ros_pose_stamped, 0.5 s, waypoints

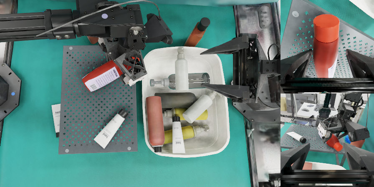R 7 -184 285, 2 100 -5, 99 -1 17, 65. L 44 30 166, -13 21 -97, -84 -54 0, 65. Camera -127 -8 691, 18 -5 -98, 0 -100 5
right_pose: {position: {x: 0.0065, y: -0.1839, z: 0.2845}, orientation: {x: -0.473, y: -0.548, z: -0.531, w: 0.440}}
right_gripper: {position: 0.0654}
left_pose: {position: {x: 0.0440, y: 0.0305, z: 0.1664}, orientation: {x: -0.870, y: 0.477, z: 0.108, w: 0.059}}
left_gripper: {position: 0.0647}

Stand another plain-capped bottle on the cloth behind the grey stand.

right_pose: {position: {x: 0.0060, y: -0.1838, z: 0.2845}, orientation: {x: -0.473, y: -0.548, z: -0.530, w: 0.441}}
left_pose: {position: {x: 0.0428, y: 0.0359, z: 0.1512}, orientation: {x: -0.867, y: 0.482, z: 0.109, w: 0.068}}
left_gripper: {position: 0.0247}
